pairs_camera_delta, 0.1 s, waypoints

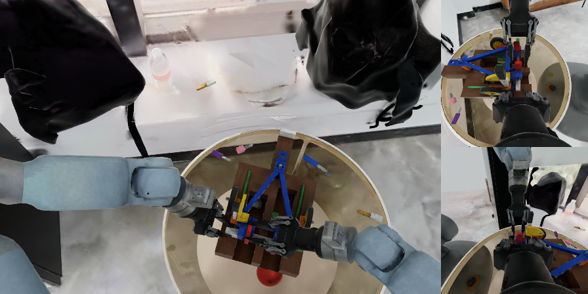R 68 198 1044, -83 -2 55, 28 -88 39, 32. L 14 207 1101, 48 47 74, -27 88 -38, 28. Camera 1232, 0 -40 -92

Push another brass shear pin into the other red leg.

R: position x=+2 y=-1 z=-1 rotation rx=+0.2 ry=+0.1 rz=-0.2 grip=-1 | L: position x=+0 y=+0 z=+0 rotation rx=+0.0 ry=-0.1 rz=+0.1 grip=+1
